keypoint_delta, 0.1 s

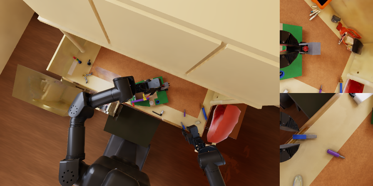R 360 1098 -159, -13 93 35, 94 0 35, 28. L 133 939 154, 65 74 16, 22 3 -98, 10. Camera 1126, 0 99 12, 100 0 0

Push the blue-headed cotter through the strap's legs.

R499504500496500497504500500 L500500500498500509502500490
